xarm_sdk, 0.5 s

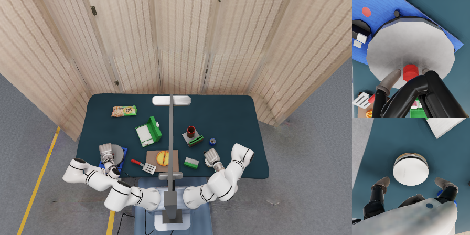R 268 -284 46, 15 -26 -96, 86 50 0, 88, tips 13 76 141, 6 153 151, -8 78 94, -25 81 77, -43 76 77. L 326 408 78, 11 -27 -96, 94 34 1, 37, tips 21 93 121, 45 124 143, 34 76 79, 51 74 70, 61 80 51. Camera -149 -3 1396, 49 -3 -87, -5 -100 1
right.set_servo_cartesian([267.9, -284.4, 46.3, -179.7, 17.2, 120.4])
right.set_gripper_position(724)
right.move_thumb(13.1, 76.1, 141.0)
right.move_index(5.6, 153.4, 150.7)
right.move_middle(-8.0, 77.5, 94.0)
right.move_ring(-24.7, 81.4, 77.4)
right.move_little(-43.1, 75.6, 77.1)
left.set_servo_cartesian([326.5, 407.9, 78.1, 179.6, 17.0, 109.7])
left.set_gripper_position(310)
left.move_thumb(20.5, 92.6, 121.3)
left.move_index(44.6, 123.6, 142.9)
left.move_middle(34.3, 75.7, 78.8)
left.move_ring(50.9, 74.3, 69.8)
left.move_little(60.8, 80.5, 51.2)

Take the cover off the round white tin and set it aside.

right.set_servo_cartesian([266.9, -283.0, 35.1, -180.0, 17.4, 120.4])
right.set_gripper_position(451)
right.move_thumb(13.2, 84.2, 134.4)
right.move_index(5.0, 142.9, 152.3)
left.set_servo_cartesian([386.3, 414.9, 166.0, 180.2, 22.1, 110.3])
left.set_gripper_position(416)
left.move_thumb(21.1, 91.7, 122.6)
left.move_index(44.6, 125.9, 143.4)
